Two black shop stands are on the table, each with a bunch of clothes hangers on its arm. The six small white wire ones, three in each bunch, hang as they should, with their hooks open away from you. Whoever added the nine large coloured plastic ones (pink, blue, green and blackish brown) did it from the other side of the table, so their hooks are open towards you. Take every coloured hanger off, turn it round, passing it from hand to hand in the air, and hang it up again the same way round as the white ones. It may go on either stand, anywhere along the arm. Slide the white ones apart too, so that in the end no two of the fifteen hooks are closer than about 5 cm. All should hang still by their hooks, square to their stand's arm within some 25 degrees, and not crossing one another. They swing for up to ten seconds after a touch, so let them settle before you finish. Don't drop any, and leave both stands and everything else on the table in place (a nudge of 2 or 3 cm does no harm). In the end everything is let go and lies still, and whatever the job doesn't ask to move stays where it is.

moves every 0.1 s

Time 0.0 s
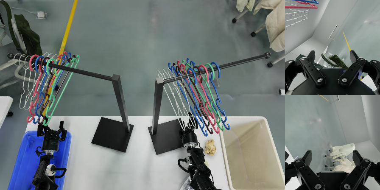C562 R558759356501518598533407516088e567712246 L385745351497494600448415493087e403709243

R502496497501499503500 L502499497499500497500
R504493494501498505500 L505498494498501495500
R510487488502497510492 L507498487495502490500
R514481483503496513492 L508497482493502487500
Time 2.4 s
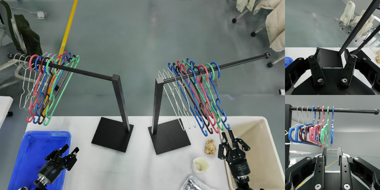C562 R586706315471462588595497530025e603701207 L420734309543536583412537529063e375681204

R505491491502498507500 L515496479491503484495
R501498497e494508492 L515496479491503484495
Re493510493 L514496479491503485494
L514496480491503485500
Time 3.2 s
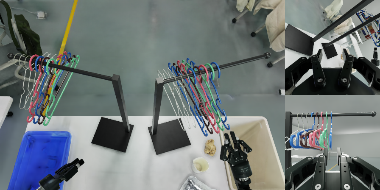C562 R587704314471460587595500531023e602703205 L433729293565530569442579520053e374676200

Re493508495 L515495480491502484494
L515495480491503484500
L515495480490503484500
L515495481490503484500
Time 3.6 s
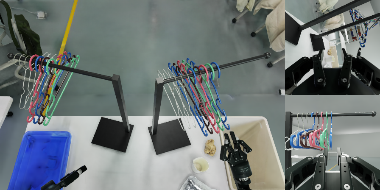C562 R586705314472460587595500531023e600705204 L439727284574523563462592510049e374676198

L516495480491503484495e504512488
L515494482491502485495e506514486
L509498488494501490500
Re496505497 L507498490495501492500
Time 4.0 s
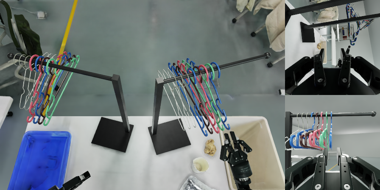C562 R586704314471460587595500531023e600705204 L444725278580516558479598501044e376679195

Re495505497 L508497489495502491500
L509496489495502491500
L506497493496501493500e504509492
L505498494497500494495e504509492
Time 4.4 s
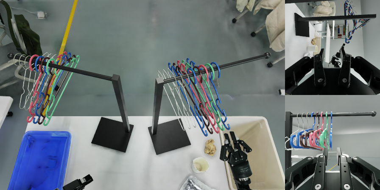C562 R586705314471460587595500531023e599706203 L447724275582511555490599496043e376681194

L505499494497500495495
L504499494497501496500
L504498495498501496500
L504498495498501496500
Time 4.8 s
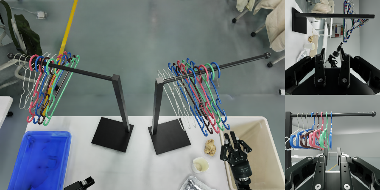C562 R587705314471460587595500531023e599706203 L449723272584508554495600492040e377682192

L503498496497500496500
L502499497498500497500
L502500498e503505496
Le502504496
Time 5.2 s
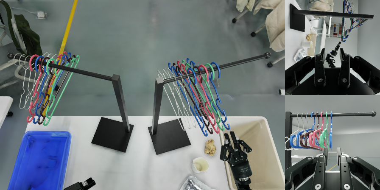C562 R587705314471460587595500531023e599706203 L450723272584506554499600490040e377683192

hold
hold
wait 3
R498498503
R496496507
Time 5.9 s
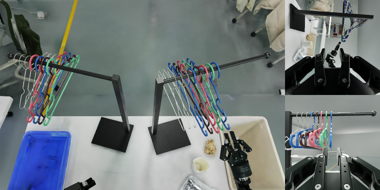C562 R586704314472461587595500531023e599707204 L450723271584506554499600490040e378684191

R494493512
R493492514
R494492514
R496495509
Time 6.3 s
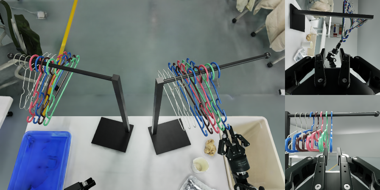C562 R584702319471460587595500531023e599707207 L450723271584506554499600490040e378684191

R497496507
R498497507
R497497507
R498498506
